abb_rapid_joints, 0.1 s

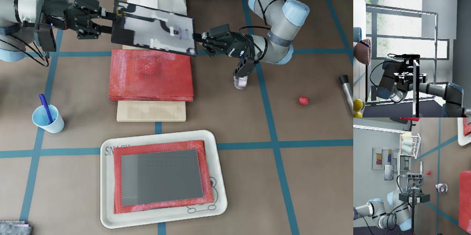R joints 32 -78 99 13 116 105, 326 -122 278, 1 97 -24, 0 -24 -97, 48. L joints -25 -100 -103 -41 -257 68, 329 117 224, -2 -97 25, 0 25 97, 4. Camera 850 2 799, -41 7 -91, 6 100 5
T_ROB_R: MoveAbsJ [32.1,-78.3,98.8,13.0,115.7,105.5], vmax, fine, tool0;
T_ROB_R: g_MoveTo 48.2;
T_ROB_L: MoveAbsJ [-25.3,-99.7,-102.8,-40.5,-257.1,67.9], vmax, fine, tool0;
T_ROB_L: g_MoveTo 4.4;

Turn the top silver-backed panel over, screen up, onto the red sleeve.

T_ROB_R: MoveAbsJ [32.1,-78.2,99.1,12.6,115.7,105.5], vmax, fine, tool0;
T_ROB_R: g_MoveTo 7.1;
T_ROB_L: g_MoveTo 0.2;
